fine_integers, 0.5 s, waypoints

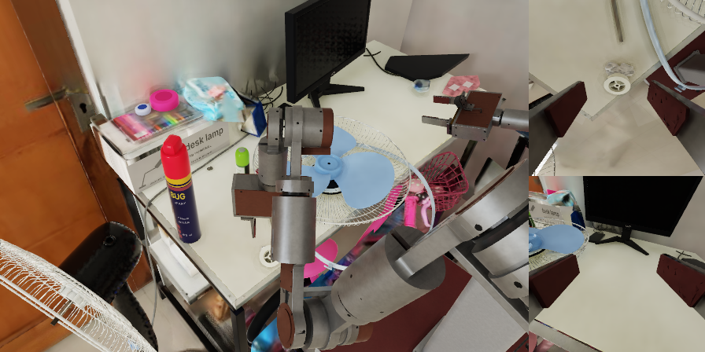R 415 -249 120, 94 24 -25, 28 -95 15, 84. L 408 365 92, 2 -1 -100, -69 -72 -1, 66. Camera 4 729 816, 53 -46 -71, -65 -76 0
41534,-24857,12034,-23887,-4927,-18870,8400,40820,36482,9222,29166,-11667,373,6574

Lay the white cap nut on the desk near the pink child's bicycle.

41560,-25224,11907,-23917,-4918,-18902,8400,39422,37636,2429,28652,-12335,743,6606
